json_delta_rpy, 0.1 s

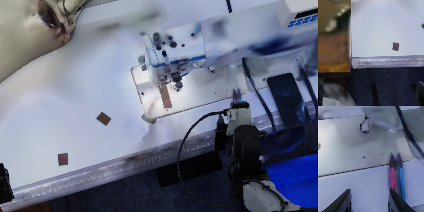R 336 -291 59, 85 -17 -49, -19 -98 1, 39. L 277 269 306, 49 -1 -87, 0 -100 1, 98. Camera 51 -17 1045, 35 -10 -93, -28 -96 0

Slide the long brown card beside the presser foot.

{"right": {"position": {"x": 13.4, "y": 24.2, "z": -4.2}, "rotation": {"roll": -0.2, "pitch": -0.9, "yaw": 1.6}, "grip": 0.45}}
